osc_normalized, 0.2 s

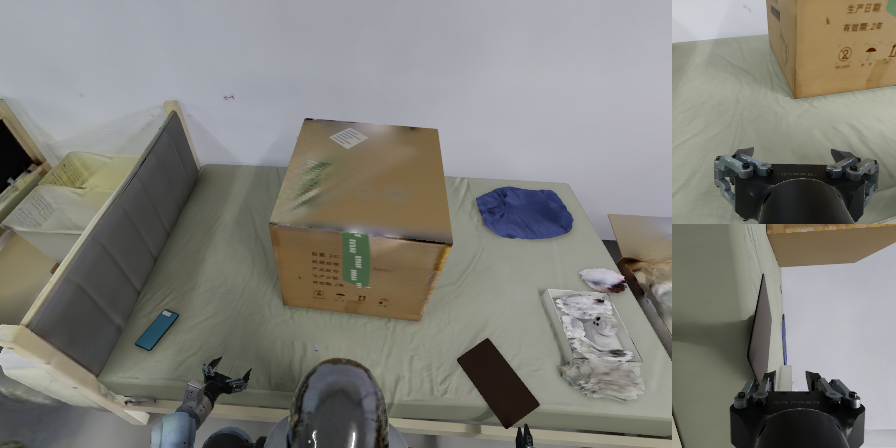R 195 -561 60, 98 -21 -4, 3 -5 100, 40. L 309 328 115, 80 -21 -56, -27 -96 -4, 103. Camera -90 6 1241, 67 3 -74, 7 -100 2

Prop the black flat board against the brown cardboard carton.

[-0.077, 0.132, -0.190, -0.063, -0.057, 0.130, 0.26, 0.000, 0.000, 0.000, 0.000, 0.000, 0.000, -1.00]
